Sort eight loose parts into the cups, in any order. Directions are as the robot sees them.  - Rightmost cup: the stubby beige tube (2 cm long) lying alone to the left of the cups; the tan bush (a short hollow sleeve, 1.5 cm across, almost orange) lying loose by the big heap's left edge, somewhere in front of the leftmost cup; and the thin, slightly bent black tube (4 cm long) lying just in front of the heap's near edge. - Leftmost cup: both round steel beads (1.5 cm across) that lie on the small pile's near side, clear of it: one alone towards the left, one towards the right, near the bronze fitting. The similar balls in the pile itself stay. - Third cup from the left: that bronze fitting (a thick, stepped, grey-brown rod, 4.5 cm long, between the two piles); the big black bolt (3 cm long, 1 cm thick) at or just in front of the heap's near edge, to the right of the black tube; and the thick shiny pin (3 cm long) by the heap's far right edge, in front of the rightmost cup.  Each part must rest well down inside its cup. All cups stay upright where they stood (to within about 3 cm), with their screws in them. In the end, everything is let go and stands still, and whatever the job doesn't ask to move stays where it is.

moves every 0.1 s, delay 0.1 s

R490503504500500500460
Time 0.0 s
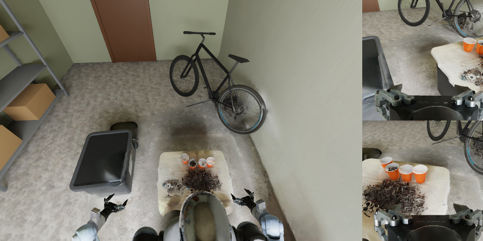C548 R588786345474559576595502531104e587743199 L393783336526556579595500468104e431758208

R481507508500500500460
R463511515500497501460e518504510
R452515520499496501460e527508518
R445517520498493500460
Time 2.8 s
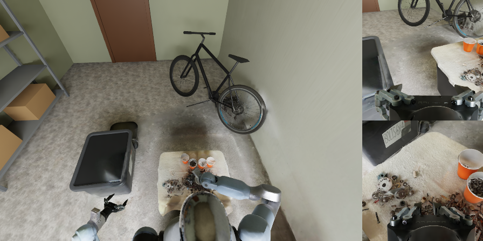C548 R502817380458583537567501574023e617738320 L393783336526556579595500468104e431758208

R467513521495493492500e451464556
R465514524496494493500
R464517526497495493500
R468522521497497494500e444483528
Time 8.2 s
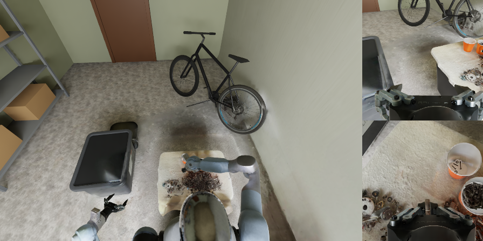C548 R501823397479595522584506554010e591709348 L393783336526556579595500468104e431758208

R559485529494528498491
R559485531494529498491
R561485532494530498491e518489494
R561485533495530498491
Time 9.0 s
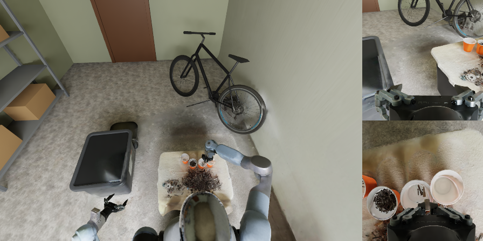C548 R548817413498599510598504481010e604706343 L393783336526556579595500468104e431758208

R526529516500507500491
R513534509500503500491
R504532507
R502526506e489520499
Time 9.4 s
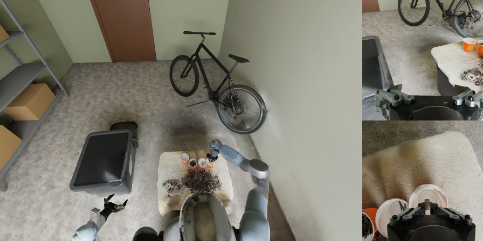C548 R557828418499600508596503473010e603715342 L393783336526556579595500468104e431758208

R503520505e492518498
R501509504
R501501504
R500497505
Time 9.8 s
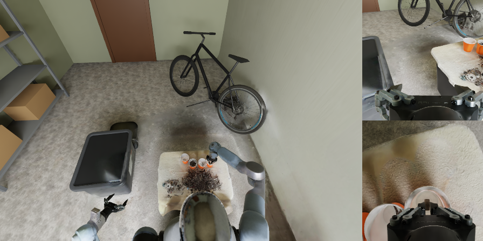C548 R558836418500600508596502473010e600721342 L393783336526556579595500468104e431758208

R500497505
R500497505
R500497505
R500497503
R500498502
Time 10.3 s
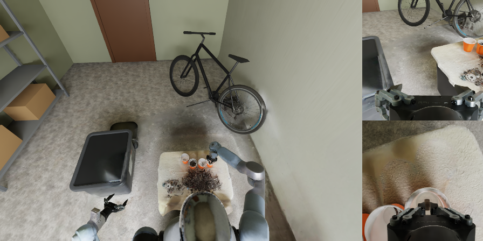C548 R558835419500600508596503472010e600721342 L393783336526556579595500468104e431758208

R500498502
R501499502
R501499502
R500499502
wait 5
R500499501501500500514
R500500500500500500509
R500489498500500500507
R501477498
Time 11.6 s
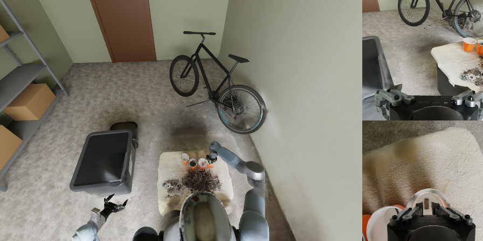C548 R558834419500600508596502472018e601719341 L393783336526556579595500468104e431758208

R497460496
R494451493
R480457486500497501506e514492495
R468468480499495502506e506500496
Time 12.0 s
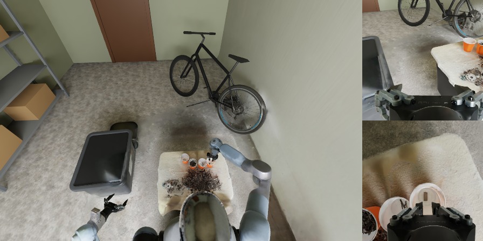C548 R556817417500600509596502473019e605715341 L393783336526556579595500468104e431758208

R451489470498493503505
R445503466498493502500
R439513462497492502500
R440517462496491502500
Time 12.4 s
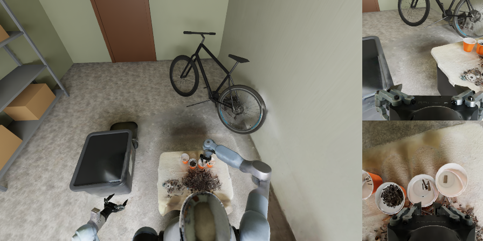C548 R538814408497600508598505480023e603716341 L393783336526556579595500468104e431758208

R444519463497492501500e473525504
R444519464497492501500e471527502
R443520464497492502500
R447520468497493502500
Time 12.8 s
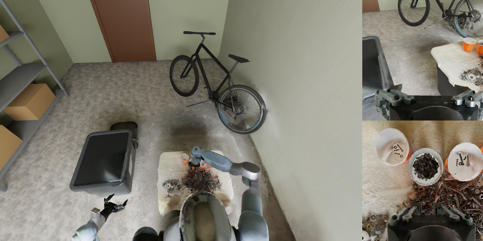C548 R514821394494600503599506492023e592724343 L393783336526556579595500468104e431758208

R459522474498496501500
R468524479499497500500
R481522486
R489520491
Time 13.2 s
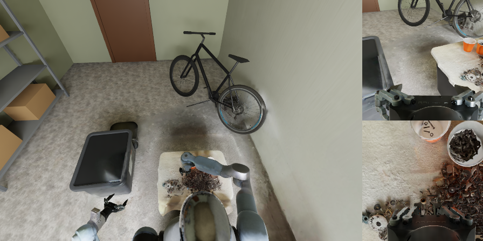C548 R497829386492600501600508498023e581730344 L393783336526556579595500468104e431758208

R498512497
R501506497
R501502498
R501502498
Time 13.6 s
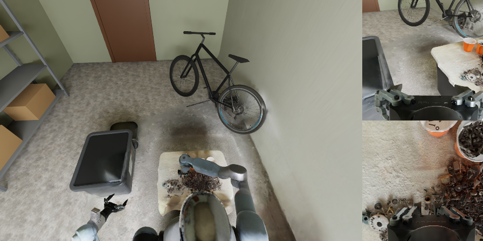C548 R495832385492600501600508498023e578732344 L393783336526556579595500468104e431758208

R501502499
R501502499
R501502498
R501501498
R501501498
R501502498
R501502498
R501501498
R501501498
R500509497
R500517497
R500521496
R501519496
R500515497
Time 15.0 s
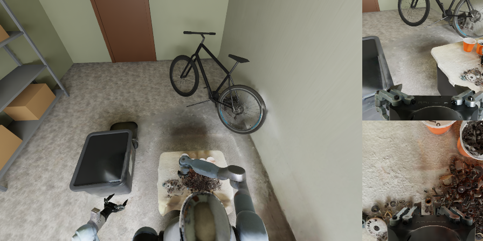C548 R495837384492600501600508498023e577734343 L393783336526556579595500468104e431758208

R501514497
R501509497499500500477
R501505497499500500477
R501503498499500500485
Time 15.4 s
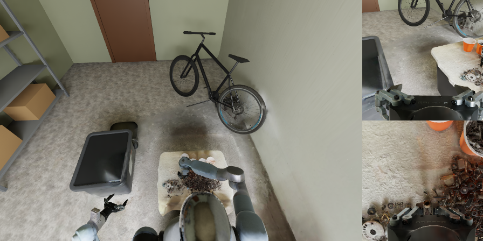C548 R495841384492600501600508498014e576735343 L393783336526556579595500468104e431758208

R501502498499500500487
R501502498499500500487
R501502498500500500487
R501502498
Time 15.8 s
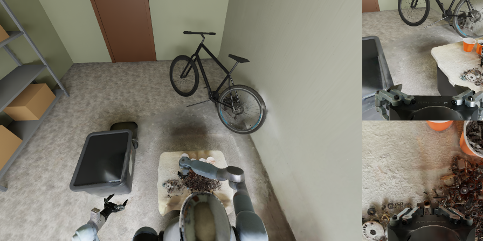C548 R495841384492600501600508498014e576735343 L393783336526556579595500468104e431758208

R501502497
R501503497
R502503498
R502502498
R502502498
R502502498
R502502498
R502502498
R504492499
R506482500
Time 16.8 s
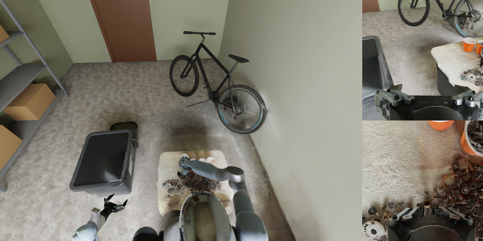C548 R495841384492600501600508498014e577735343 L393783336526556579595500468104e431758208

R515467509501501499490
R523458516502502499490
R537461525503504498490
R545467528504506496490
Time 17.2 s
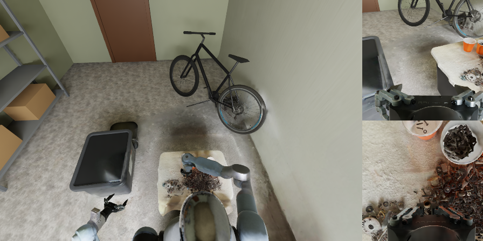C548 R505828388495600502600506494014e586729344 L393783336526556579595500468104e431758208

R551473530504507495490
R551477531504507496490
R553480532504507496490e525489494
R553480531504507496490e523489494
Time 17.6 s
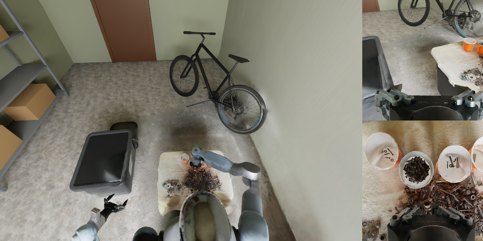C548 R525820398501600507599500485014e595723343 L393783336526556579595500468104e431758208

R553482532504507496490
R555484534504508495490
R551496532504507495490
R546507529503505497490
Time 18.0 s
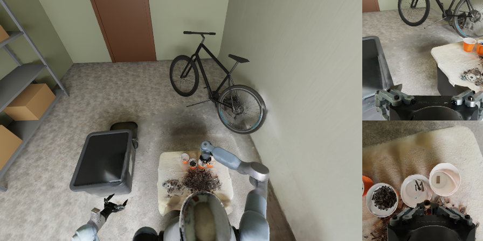C548 R546814410509599511597494475014e603720341 L393783336526556579595500468104e431758208

R533522520501503498490
R525533514
R511537506
R506535504
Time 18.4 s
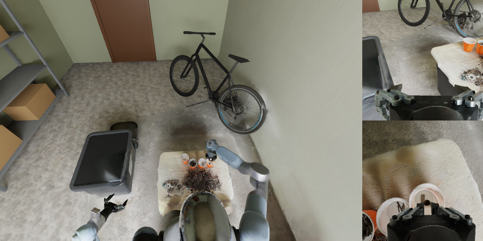C548 R559823418512598513596493472014e603721340 L393783336526556579595500468104e431758208

R504527503
R503521502
R502511502e496498503
R500504500e498495503
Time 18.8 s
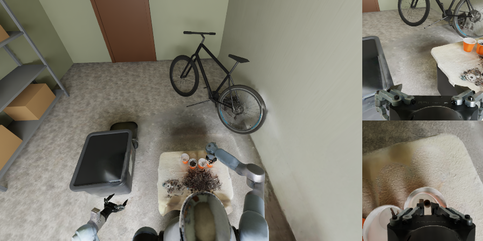C548 R560834419512599513596492472014e599725340 L393783336526556579595500468104e431758208

R500498502
R498497503
R498498501
R498498501
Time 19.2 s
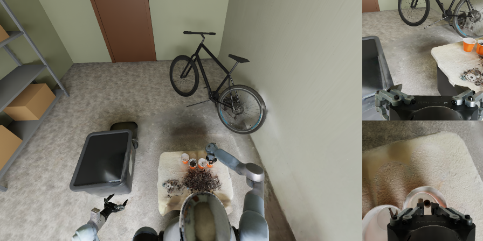C548 R560834418512598512596492472014e599724341 L393783336526556579595500468104e431758208

R499498502
R499498502
R499498501
R498498501
R498498502
R499498502
R499498502
R499498501
R499498501
R498499501501500500514
R499499502501500500509
R498488500500500500507
R497477498
R492460495501498501500
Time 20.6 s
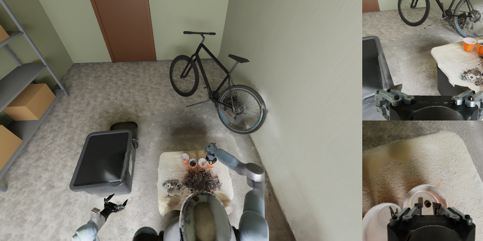C548 R560832418513598512595491471022e600723340 L393783336526556579595500468104e431758208

R489450491501496501500
R482456479500487501492
R475466468500479501492
R476484460499474500494
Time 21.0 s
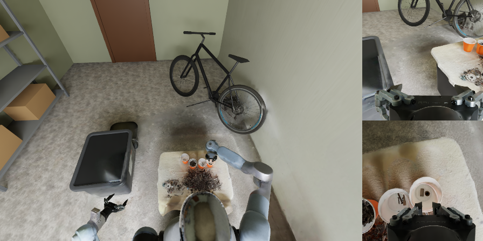C548 R556816412510599514598492482019e607716339 L393783336526556579595500468104e431758208

R477494461500472499500e515481496
R482500469500478500500e509481499
R488500478499484500500
R491502481499485499500
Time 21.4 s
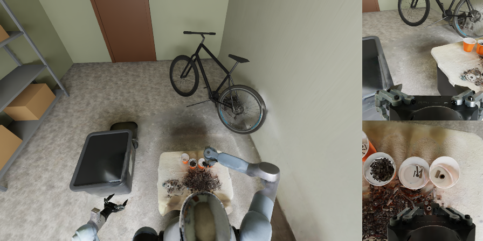C548 R548814398506599516599492515015e613710337 L393783336526556579595500468104e431758208

R488504478500483499500
R487505476500482500500e500476505
R489504477499483500500e496467508
R490502477500481499500
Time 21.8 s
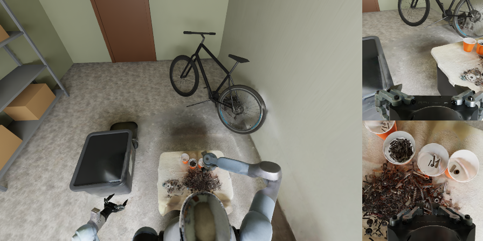C548 R543817389502599516591492540015e613704338 L393783336526556579595500468104e431758208

R486504472500478499500
R483508462499473499500e485469511
R481508459499470499500e481470512
R481509457499469498500
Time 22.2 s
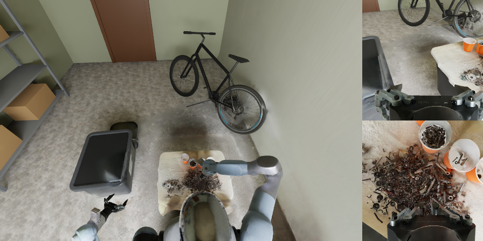C548 R537819378498599516575491566015e610694341 L393783336526556579595500468104e431758208

R480509457499469499500
R479512454498470499500e476488511
R480513454498470499500e469487514
R481515460499477499500
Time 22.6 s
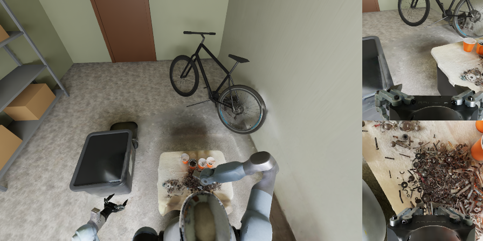C548 R527825359492599512534492594015e601690345 L393783336526556579595500468104e431758208

R484518465499485499500
R488519477499492500500
R493518487e472499509
R498510497e477493507
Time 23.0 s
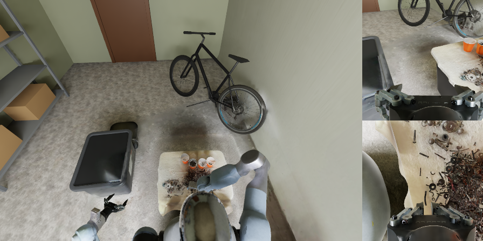C548 R522832348490599508522494597015e593691349 L393783336526556579595500468104e431758208

R500502503
R501499504
R500499503
R500499502
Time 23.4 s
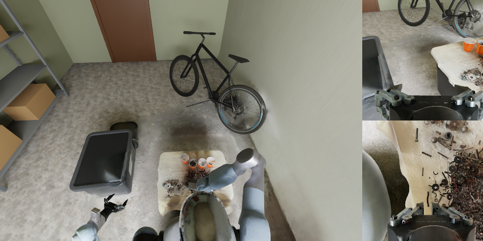C548 R522833349491599509521493597015e589690350 L393783336526556579595500468104e431758208

R500499502
R499499502
R499499502
R499499502
R499499502
R499499502
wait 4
R500507501
R499514501
R500518500e479503505
